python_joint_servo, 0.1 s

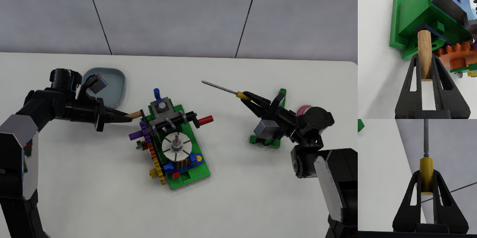R joints 6 118 -43 -75 48 -56, 449 -162 124, 59 80 -4, 48 -31 82, 15. L joints -5 125 -93 38 -63 30, 401 155 79, 5 -92 -40, -72 -30 62, 15. Camera 71 4 894, 38 1 -93, 3 -100 0
right.servo_j([0.103, 2.065, -0.756, -1.316, 0.833, -0.971])
right.gripper.move(0.015)
left.servo_j([-0.092, 2.187, -1.621, 0.667, -1.101, 0.519])
left.gripper.move(0.015)

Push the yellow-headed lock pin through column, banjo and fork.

right.servo_j([0.081, 2.153, -0.885, -1.231, 0.962, -1.103])
right.gripper.move(0.000)
left.gripper.move(0.000)
